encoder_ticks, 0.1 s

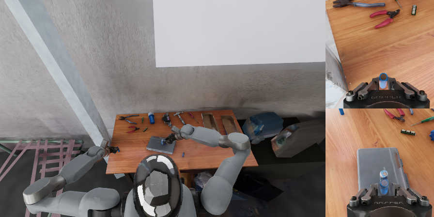R joints 16 49 -81 89 68 -27 -18, 527 -50 88, 22 54 -82, 92 -39 -1, 29. L joints 30 -12 39 -99 -76 28 -1, 501 354 53, 53 -23 -82, -40 -92 0, 17. Camera -115 -11 1256, 66 -3 -75, -5 -100 -1
2230,2611,1123,3059,2816,1743,1838,29,2384,1916,2491,926,1188,2368,2040,17

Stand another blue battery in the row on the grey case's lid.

2244,2591,1122,3080,2817,1736,1834,31,2375,1927,2484,912,1182,2384,2042,0
